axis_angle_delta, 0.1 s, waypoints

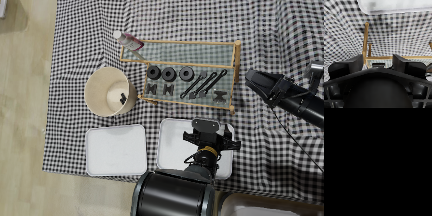R 449 178 351, 50 86 -6, 3 6 100, 49. L 326 265 209, 59 -6 -81, 10 100 0, 59. Camera 296 211 931, 11 31 -95, 8 -95 -30

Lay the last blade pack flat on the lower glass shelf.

right position: -0.5 -1.6 2.0; rotation: 0.87 -0.44 -0.20 3.5; gripper: 5.0
left position: 0.0 -0.1 0.1; rotation: 0.98 0.11 0.18 0.4; gripper: 5.9
